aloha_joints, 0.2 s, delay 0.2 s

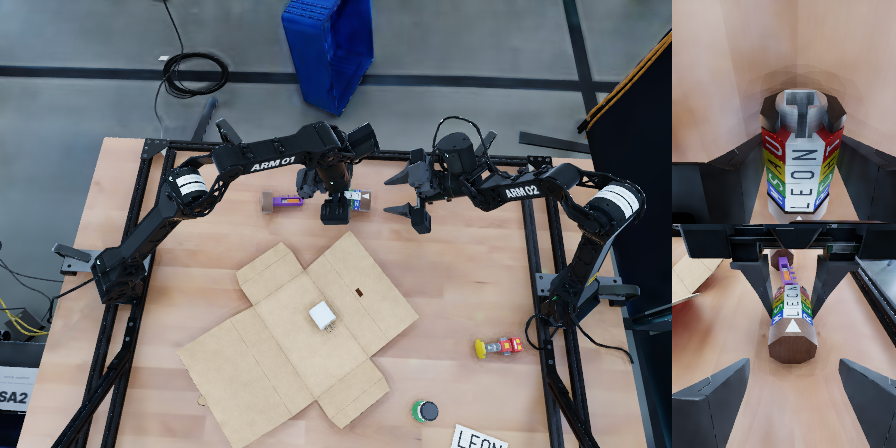R joints -46 108 44 26 -41 -27, 238 -98 58, 1 88 -47, 100 -1 -1, 62. L joints 30 139 120 -60 7 -150, 239 4 30, -1 -20 -98, 100 -1 -1, 44. Camera -224 7 992, 38 1 -92, 5 -100 1
[0.530, 2.431, 2.088, -1.044, 0.115, -2.614, 0.55, -0.810, 1.889, 0.772, 0.453, -0.720, -0.471, 0.78]

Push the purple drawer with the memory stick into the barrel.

[0.532, 2.433, 2.064, -1.018, 0.119, -2.610, 0.00, -0.810, 1.889, 0.772, 0.453, -0.720, -0.471, 0.78]
